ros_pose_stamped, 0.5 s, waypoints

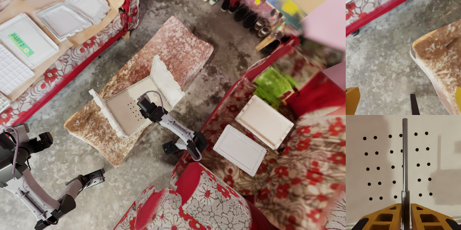R 287 -184 126, 40 5 -92, 16 -99 1, 8. L 281 357 307, 46 1 -89, 0 -100 -1, 94. Camera 78 -73 1180, 11 -23 -97, -36 -91 18
right_pose: {position: {x: 0.2867, y: -0.1835, z: 0.1259}, orientation: {x: -0.976, y: -0.079, z: -0.203, w: 0.009}}
right_gripper: {position: 0.0076}
left_pose: {position: {x: 0.2806, y: 0.3568, z: 0.3066}, orientation: {x: -0.971, y: 0.003, z: -0.239, w: 0.006}}
left_gripper: {position: 0.0940}

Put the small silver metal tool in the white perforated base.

right_pose: {position: {x: 0.2768, y: -0.1658, z: 0.0622}, orientation: {x: -0.977, y: -0.075, z: -0.197, w: 0.013}}
right_gripper: {position: 0.0000}
left_pose: {position: {x: 0.2806, y: 0.3567, z: 0.3066}, orientation: {x: -0.971, y: 0.003, z: -0.239, w: 0.006}}
